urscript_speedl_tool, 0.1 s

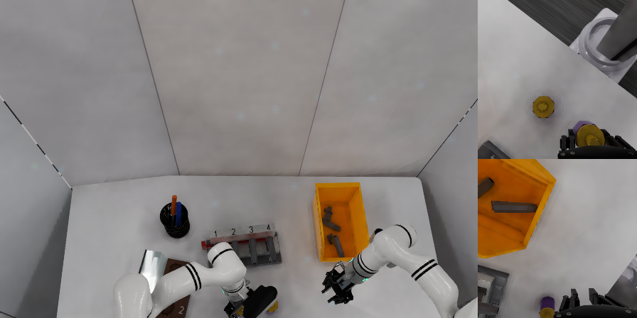R 246 1233 258, -30 94 -17, 48 0 -88, 24. L 9 1286 232, 12 99 -13, -74 0 -67, 40. Camera 1359, 0 88 48, 100 0 0

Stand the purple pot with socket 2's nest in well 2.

speedl(in_tool([0.000, 0.000, 0.000, 0.00, 0.00, 0.00]), a=5) # right
rq_move(151) # right
speedl(in_tool([-0.067, 0.077, -0.016, 0.09, 0.02, -0.41]), a=5) # left
rq_move(255) # left
